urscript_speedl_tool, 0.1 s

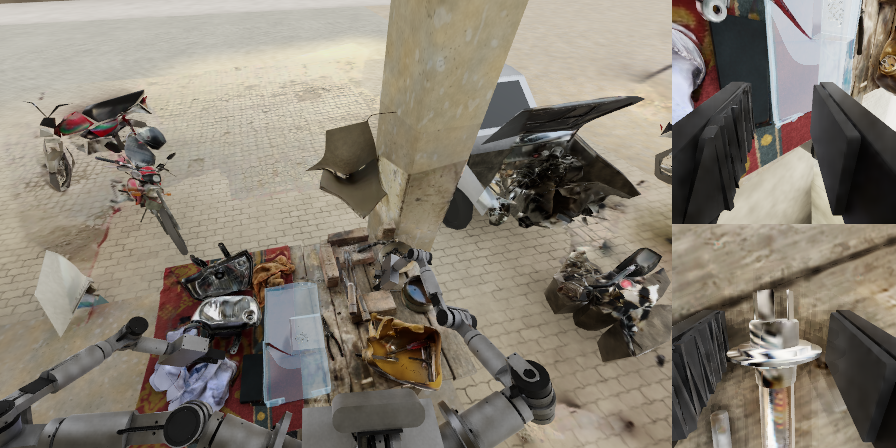R 190 1189 753, -39 91 12, 18 -5 98, 51. L -420 1019 349, 63 77 11, 76 -64 11, 30. Camera 1206, -1 72 70, 100 1 0

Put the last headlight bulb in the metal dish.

speedl(in_tool([-0.003, -0.006, 0.011, 0.00, 0.00, 0.00]), a=5) # right
rq_move(70) # right
speedl(in_tool([0.000, 0.000, 0.000, 0.00, 0.00, 0.00]), a=5) # left
rq_move(153) # left
